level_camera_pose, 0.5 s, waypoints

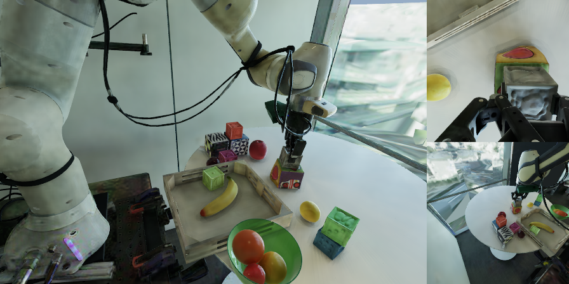R 271 375 599, -1 100 0, 7 0 100, 49. Camera 488, 1 48 88, 100 -3 0
R568594400499600500507500600049

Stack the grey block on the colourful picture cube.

R568595400500600500508500600009
